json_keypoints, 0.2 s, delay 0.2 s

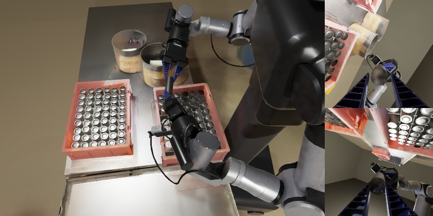R 322 -83 264, 14 91 -39, -95 1 -31, 29. L 320 2 266, 42 -87 -25, 50 -1 87, 44. Camera 296 468 860, 6 -57 -82, -99 -10 0
{"right": {"points": [305.5, -192.3, 311.7, 345.3, -83.6, 272.0, 298.9, -83.0, 257.0]}, "left": {"points": [270.2, 106.8, 296.4, 336.4, 1.7, 294.3, 304.5, 2.4, 238.6]}}

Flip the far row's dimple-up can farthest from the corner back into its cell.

{"right": {"points": [312.3, -200.4, 321.6, 336.0, -96.1, 266.4, 317.3, -97.3, 259.6]}, "left": {"points": [271.2, 133.3, 296.0, 337.6, 28.2, 294.1, 305.2, 28.9, 237.6]}}
